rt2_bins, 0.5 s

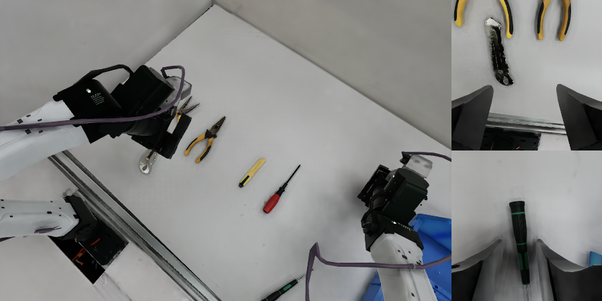R 542 -213 21, 76 -1 -65, 8 -99 10, 41. L 268 275 138, 40 7 -91, 15 -99 -1, 78. Camera 155 -24 759, 28 24 -93, 63 -77 -1

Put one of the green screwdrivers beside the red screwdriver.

0 129 128 129 128 128 128 139 128 128 128 128 128 128 33
